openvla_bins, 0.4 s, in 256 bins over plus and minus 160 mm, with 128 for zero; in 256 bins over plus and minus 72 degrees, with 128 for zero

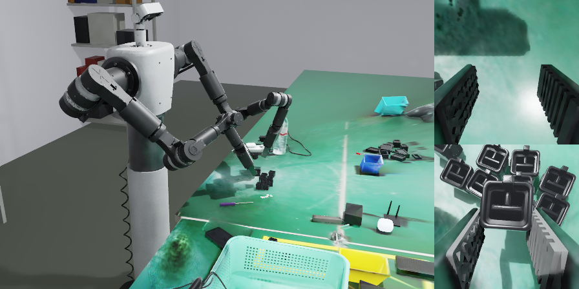R 162 118 2037, 48 77 42, 12 41 -90, 29. L 232 42 2193, -29 85 43, 34 -32 88, 42. Camera 877, 0 -94 -34

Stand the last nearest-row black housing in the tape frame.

139 151 58 127 136 130 74 128 128 128 128 128 128 134
